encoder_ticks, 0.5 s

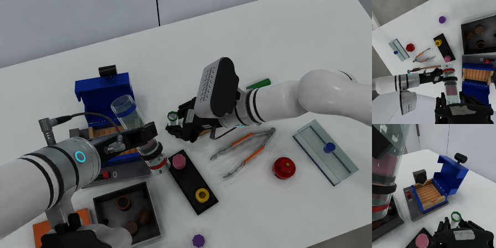R joints 44 107 -129 -48 -85 -29 121, 445 -9 46, 37 60 -71, 84 -54 -1, 20. L joints -28 -93 110 114 -48 -69 -225, 377 66 205, 44 -49 -75, 24 87 -43, 34. Camera 170 53 679, 38 -12 -92, -30 -95 0
2543,3262,579,1507,1077,1722,3427,20,1735,995,3296,3348,1500,1258,-514,34

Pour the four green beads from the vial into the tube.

2581,3122,596,1313,1082,1657,3192,8,1735,995,3296,3348,1500,1258,-514,20
